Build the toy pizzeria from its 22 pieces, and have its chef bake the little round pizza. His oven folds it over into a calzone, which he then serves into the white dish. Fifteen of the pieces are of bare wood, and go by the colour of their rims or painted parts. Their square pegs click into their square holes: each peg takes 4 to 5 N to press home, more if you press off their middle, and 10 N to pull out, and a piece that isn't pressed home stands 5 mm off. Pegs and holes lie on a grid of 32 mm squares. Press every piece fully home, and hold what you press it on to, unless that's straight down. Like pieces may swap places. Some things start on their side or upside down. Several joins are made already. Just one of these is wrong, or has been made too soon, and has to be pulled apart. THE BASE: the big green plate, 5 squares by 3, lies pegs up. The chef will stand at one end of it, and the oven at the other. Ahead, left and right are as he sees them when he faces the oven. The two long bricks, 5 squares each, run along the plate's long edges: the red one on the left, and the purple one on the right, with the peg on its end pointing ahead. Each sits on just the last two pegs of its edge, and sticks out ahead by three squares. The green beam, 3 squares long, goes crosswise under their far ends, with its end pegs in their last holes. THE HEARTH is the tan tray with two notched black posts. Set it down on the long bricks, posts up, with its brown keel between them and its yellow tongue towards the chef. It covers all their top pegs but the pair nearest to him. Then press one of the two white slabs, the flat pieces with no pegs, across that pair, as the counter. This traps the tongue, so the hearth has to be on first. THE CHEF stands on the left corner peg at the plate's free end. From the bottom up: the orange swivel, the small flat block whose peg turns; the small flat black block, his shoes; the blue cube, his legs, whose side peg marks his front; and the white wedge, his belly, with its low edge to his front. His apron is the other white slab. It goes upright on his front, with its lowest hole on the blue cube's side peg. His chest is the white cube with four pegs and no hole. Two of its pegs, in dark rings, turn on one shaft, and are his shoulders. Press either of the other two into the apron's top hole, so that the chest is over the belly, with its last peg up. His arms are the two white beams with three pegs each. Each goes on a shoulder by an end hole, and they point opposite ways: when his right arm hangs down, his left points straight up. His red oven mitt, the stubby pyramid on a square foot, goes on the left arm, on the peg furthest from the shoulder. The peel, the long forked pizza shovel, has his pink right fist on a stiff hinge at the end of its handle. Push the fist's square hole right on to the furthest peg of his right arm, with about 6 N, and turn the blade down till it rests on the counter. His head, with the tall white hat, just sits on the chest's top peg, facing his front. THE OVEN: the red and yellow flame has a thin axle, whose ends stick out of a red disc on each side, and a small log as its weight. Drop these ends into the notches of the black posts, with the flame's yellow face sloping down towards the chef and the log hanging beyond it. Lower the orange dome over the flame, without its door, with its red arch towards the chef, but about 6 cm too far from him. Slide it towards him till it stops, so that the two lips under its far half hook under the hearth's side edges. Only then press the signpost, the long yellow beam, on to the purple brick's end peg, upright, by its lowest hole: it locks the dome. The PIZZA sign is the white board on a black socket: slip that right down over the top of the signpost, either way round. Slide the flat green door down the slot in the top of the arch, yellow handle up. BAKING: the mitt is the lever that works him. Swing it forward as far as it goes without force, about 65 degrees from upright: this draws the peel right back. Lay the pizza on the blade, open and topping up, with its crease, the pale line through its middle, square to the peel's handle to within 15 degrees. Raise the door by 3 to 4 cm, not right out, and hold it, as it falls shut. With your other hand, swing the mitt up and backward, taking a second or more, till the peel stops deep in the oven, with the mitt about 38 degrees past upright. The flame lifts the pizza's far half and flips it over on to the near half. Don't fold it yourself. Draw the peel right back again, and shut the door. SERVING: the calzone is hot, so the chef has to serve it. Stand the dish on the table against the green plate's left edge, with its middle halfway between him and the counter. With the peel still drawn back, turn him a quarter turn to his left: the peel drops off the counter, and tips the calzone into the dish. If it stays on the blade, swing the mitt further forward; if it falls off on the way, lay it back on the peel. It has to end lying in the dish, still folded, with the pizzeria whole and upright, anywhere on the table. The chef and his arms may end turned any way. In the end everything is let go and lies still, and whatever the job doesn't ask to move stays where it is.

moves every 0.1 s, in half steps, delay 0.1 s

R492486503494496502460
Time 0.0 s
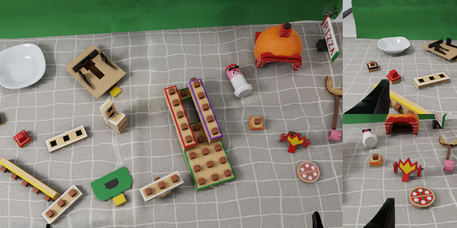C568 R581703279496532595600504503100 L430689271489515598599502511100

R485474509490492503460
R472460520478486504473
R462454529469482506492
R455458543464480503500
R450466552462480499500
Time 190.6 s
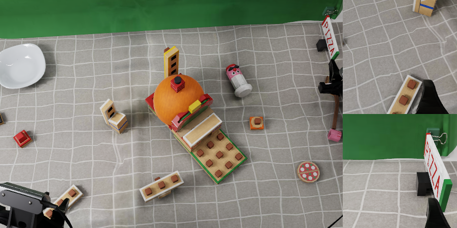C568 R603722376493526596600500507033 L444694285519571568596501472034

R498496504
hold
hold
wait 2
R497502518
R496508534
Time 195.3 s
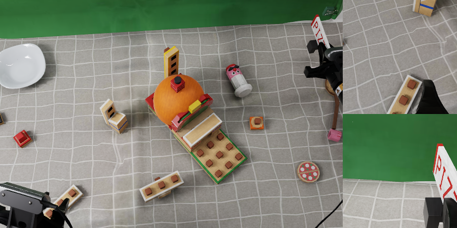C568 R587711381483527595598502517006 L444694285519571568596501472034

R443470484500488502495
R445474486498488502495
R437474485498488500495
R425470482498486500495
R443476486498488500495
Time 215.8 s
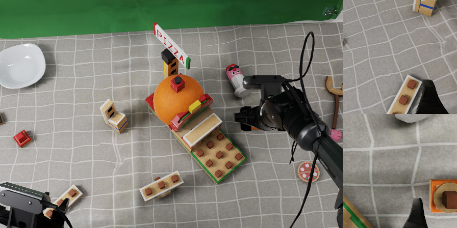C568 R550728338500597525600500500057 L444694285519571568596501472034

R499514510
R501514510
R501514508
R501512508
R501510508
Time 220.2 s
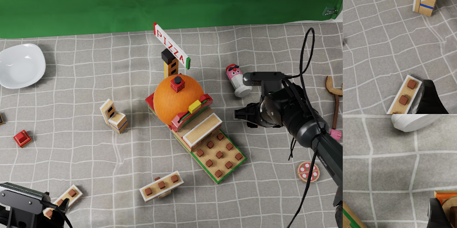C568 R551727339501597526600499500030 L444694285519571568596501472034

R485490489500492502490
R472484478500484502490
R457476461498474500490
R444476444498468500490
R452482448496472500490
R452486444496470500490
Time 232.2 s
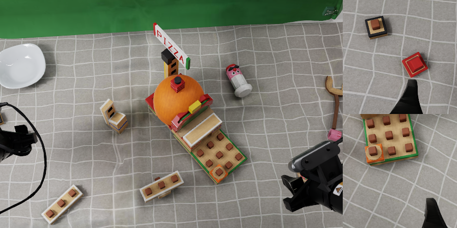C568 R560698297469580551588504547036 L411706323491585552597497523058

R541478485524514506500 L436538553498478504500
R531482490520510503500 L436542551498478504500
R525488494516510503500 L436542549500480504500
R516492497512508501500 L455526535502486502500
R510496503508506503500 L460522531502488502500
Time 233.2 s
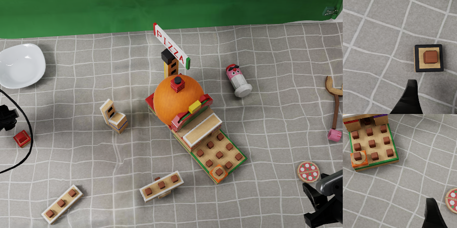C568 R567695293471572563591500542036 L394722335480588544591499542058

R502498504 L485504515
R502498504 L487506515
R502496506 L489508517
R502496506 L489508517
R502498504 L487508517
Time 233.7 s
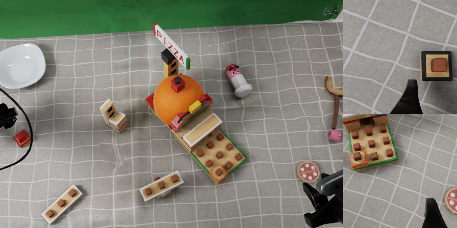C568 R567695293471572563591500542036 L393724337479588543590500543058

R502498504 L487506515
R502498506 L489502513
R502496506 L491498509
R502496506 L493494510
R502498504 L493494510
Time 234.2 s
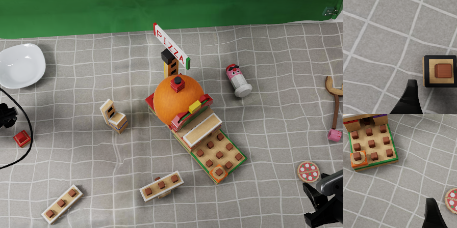C568 R567695293471572563591500542036 L392726338479588543590500544058

R502498504 L493494508
R502498506 L493494508
R502498506 L493494508
R502498504 L493494508
R502496506 L493494508
R502498506 L494494506
R502498504 L496496504
R502498504
R502498506
R502498506
R502496504 L497510508
R502498504 L495518512
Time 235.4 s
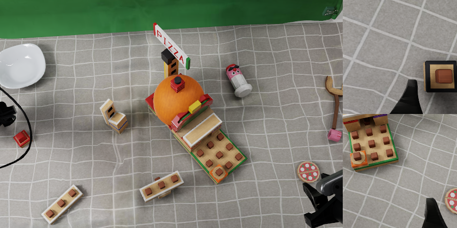C568 R567695293471572563591500542036 L391725339478587544590501544058

R502498506 L495520510
R502496506 L495520508
R502498504 L495516508
R502498506 L495514510
R502496506 L495514510502498498500
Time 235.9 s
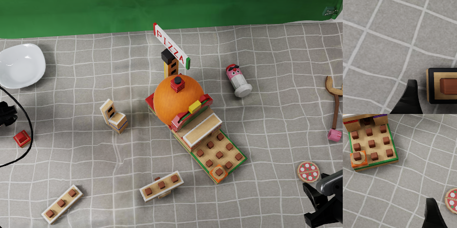C568 R567695293471572563591500542036 L390730341478587544590501544058

R502496504 L498510506
R502498504 L498510506
R502496506 L500510506
R502498506 L500506504
R502498506
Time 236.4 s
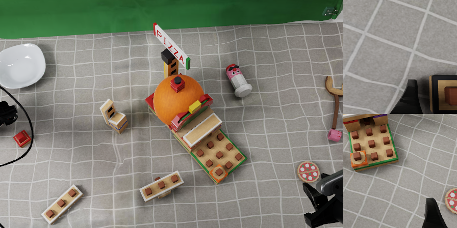C568 R567695293471572563591500542036 L389732342478587544590500544058

R502498504
R502498504
R502496506
R502498506
R502498504
R502498504
R502498506
R502498506
R502498504
R502496504
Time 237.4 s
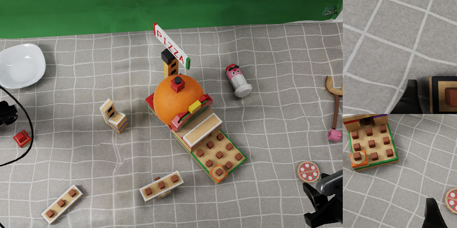C568 R567695293471572563591500542036 L389732342478587545590500544058

R502498504
R502498506 L500500500500500500460
R502496506 L500500500500500500460
R502496504 L500500500500500500475
R502498504 L500500500500500500488
R502498506 L500500500500500500488
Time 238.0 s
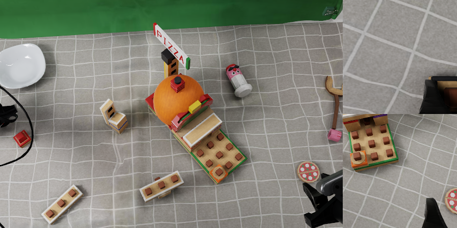C568 R567695293471572563591500542036 L389732342478587545590500544030

R502498506 L500500500500502500488
R502498504 L500494500
R502496506 L500486500
R502498506 L500470498
R502498504 L500456496
R502496506 L500462494
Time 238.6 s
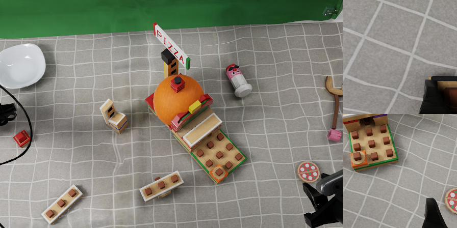C568 R567695293471572563591500542036 L389730343478586545590499544030

R502498506 L502476494
R502496504 L502490494
R502496506 L503494492
R502498506 L502494494
R502496506 L502494494
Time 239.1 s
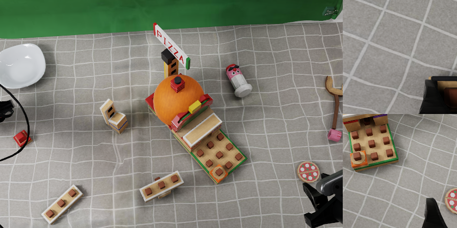C568 R567695293471572563591500542036 L389727343478586546590499544030

R502498504 L502494494
R502498504 L502494494
R502496506 L502494494
R502498506 L502494494
R502498504 L502494494
R502498504 L502494496
R502498506 L502496498
R502498506
R502498504
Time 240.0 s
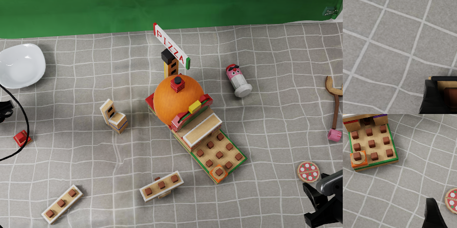C568 R567695293471572563591500542036 L389726342479587545590499544030

R502498504
R502498506 L522492502498504500490
R502498506 L544486503496510500490
R502496506 L568480503494516500490
R502498504 L584476504494520500490
R502498504 L586476502494520500490
R502498506 L586478498494522500490
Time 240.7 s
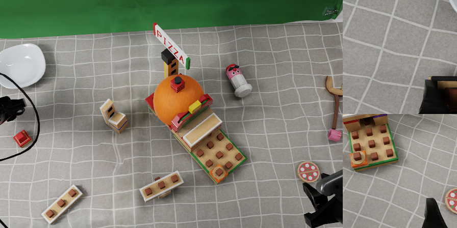C568 R567695293471572563591500542036 L401721343483588544594500535031

R502498506 L587478494492522499490
R502496506 L589480490492522499490
R502496504 L563488491494514500490
R502498504 L561488488494514500490
R502498506 L567486485494518500490
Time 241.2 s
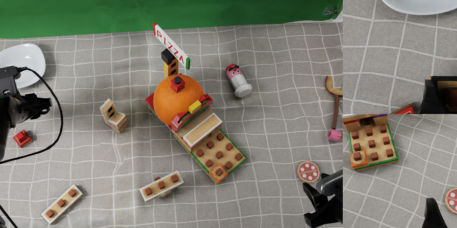C568 R567695293471572563591500542036 L416716342489590543597501523031

R502498506 L582482480492522499490
R502498504 L561490484494516500490
R502498504 L562492478492516499490
R502496506 L566490475492518499490
R502496506 L580486470490522499490
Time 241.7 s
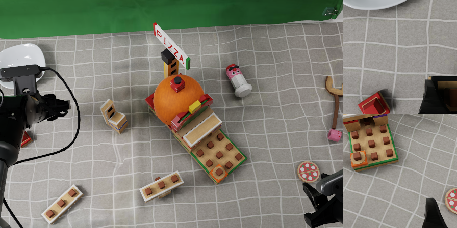C568 R567695293471572563591500542036 L429711339494591542599502510031

R502498504 L560494474492516499490
R502498506 L558494472492516499490
R502498506 L565490467492518499490
R502496504 L577486460490522499490
R502498504 L556494468492516499490
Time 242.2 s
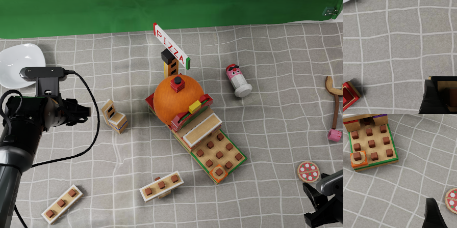C568 R567695293471572563591500542036 L443707334500592539600501497031

R502498506 L555494466492516499490
R502498506 L559492460492518499490
R502496506 L572488451490524499490
R502496506 L553494462492518499490
R502498504 L551496460492518501490
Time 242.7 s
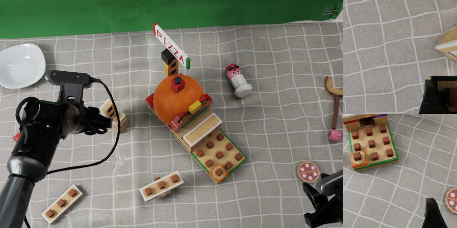C568 R567695293471572563591500542036 L454703328505593535599500484031

R502498504 L557494456492520501490
R502498506 L570492447490524501490
R502498506 L549496461492518501490
R502498504 L555502466494518502490
R502498504 L564504469498520500490
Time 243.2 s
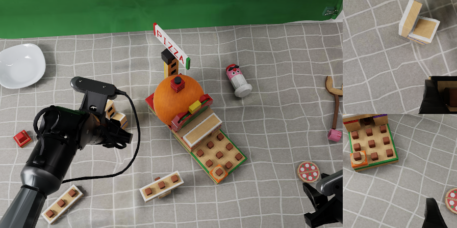C568 R567695293471572563591500542036 L465700321509595531596500472031

R502498506 L581502464498524500490
R502498506 L556504472498518500490
R502498504 L558512480500516500490
R502496504 L567518485502516500490
R502498506 L583522486504520498490
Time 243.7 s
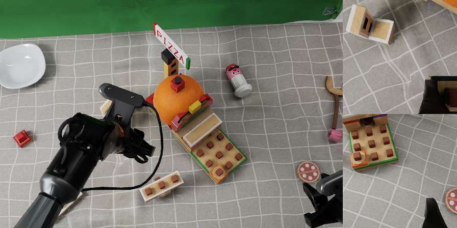C568 R567695293471572563591500542036 L477699316514594530591500460031

R502498506 L561522494504514500490
R502498504 L560526500506510498490
R502498504 L568530503508510499490
R502498506 L582536504510514497490
R502498506 L558530504508510499490
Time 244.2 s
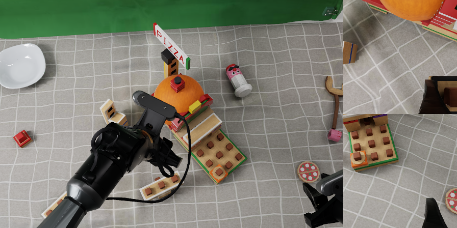C568 R567695293471572563591500542036 L492702314519593532586499450031

R502496504 L558528500508510499490
R502496504 L567530495508510497490
R502498506 L581534492508514497490
R502498506 L559530494506510498490
R502498504 L559530492506510496490
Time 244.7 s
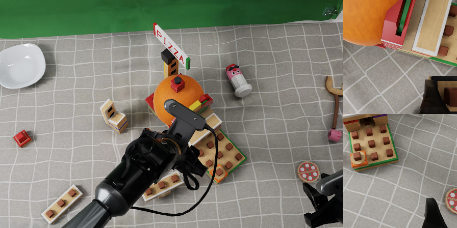C568 R567695293471572563591500542036 L507707312525591534581500441031

R502498506 L567526489508512495490
R502498506 L577530484510514495490
R502496504 L559526488508510497490
R502498504 L549526488506508496490
R502498506 L543526489504508496490
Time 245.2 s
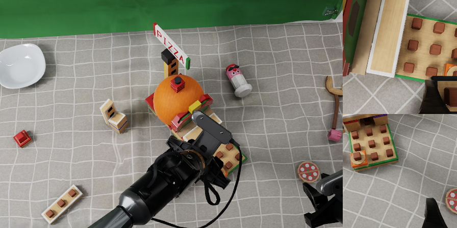C568 R567695293471572563591500542036 L518710309531588536576500435031

R502496506 L543526487504508498490
R502498504 L537526487504506498490
R502498504 L529522490
R502496506 L518524497
R502498506 L510530499
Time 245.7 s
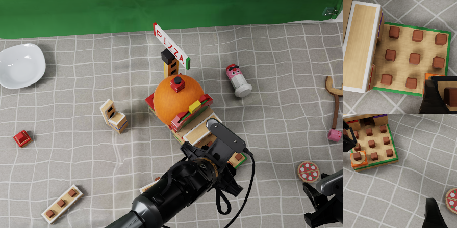C568 R567695293471572563591500542036 L525712307534586537574499433031

R502496504 L506534500500502502490
R502498504 L504534498
R502498506 L504534498
R502498506 L504532498
R502498504 L502526498
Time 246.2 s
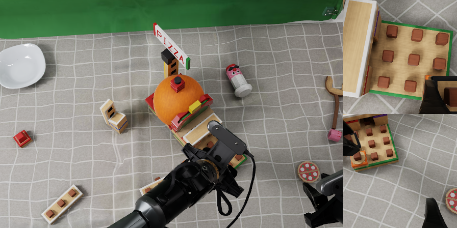C568 R567695293471572563591500542036 L525716307534587536574499432031

R502496504 L502522498
R502496506 L502518498
R502498506 L502518498
R502498504 L502516498
R502498504 L502516498
R502498506 L502518498
R502498506 L502516498
R502498504 L502516498
R502498504 L502518498
R502498506 L502518498
R502498506 L502516498
R502496504 L502516498
R502498504 L502516498
R502498506 L502518498
R502498506 L502518498
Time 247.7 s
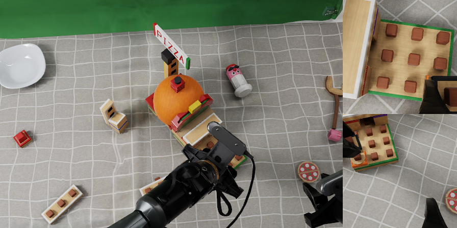C568 R567695293471572563591500542036 L525717307534587536574499432031

R502498504 L502514498
R502498504 L502512498
R502498506 L502510498
R502498506 L502510498
R502498504 L502510498
R502498504 L502510498
R502498506 L502510498
R502498506 L502510498
R502498504 L500506500
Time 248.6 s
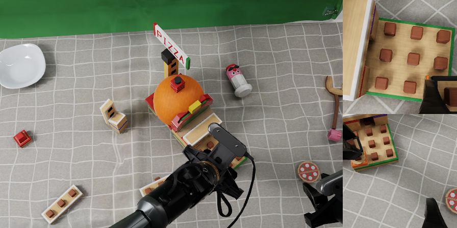C568 R567695293471572563591500542036 L526719307534587536573500432031

R502496504
R502498506
R502498506
R502498504
R502496504
R502496506 L500504500
R502498506 L500508498
R502498506 L502510498
R502498504 L502512498500502500490
R502496504 L502510498
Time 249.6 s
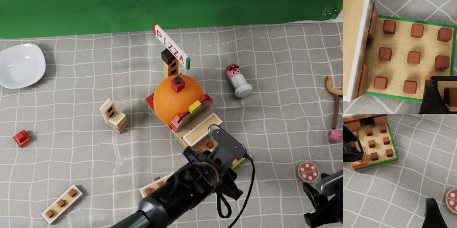C568 R567695293471572563591500542036 L526720307534587536573500432031

R502496506 L502510498
R502498506 L500510498
R502498506 L498510496498502504490
R502498504 L496510496
R502496506 L496510494
